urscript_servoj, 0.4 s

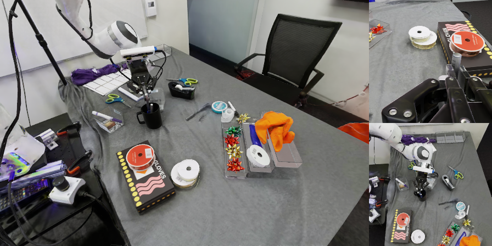R joints 9 30 2 -115 -53 96 -33, 484 -111 180, -27 -86 -44, -96 29 3, 11. Camera 261 -728 607, 40 62 -68, 81 -59 -6
servoj([0.1620, 0.5154, 0.0356, -2.0134, -0.9284, 1.6836, -0.5685])
rq_move(224)

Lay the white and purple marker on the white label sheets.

servoj([0.1648, 0.5885, 0.0315, -1.9602, -0.9501, 1.7204, -0.5424])
rq_move(163)
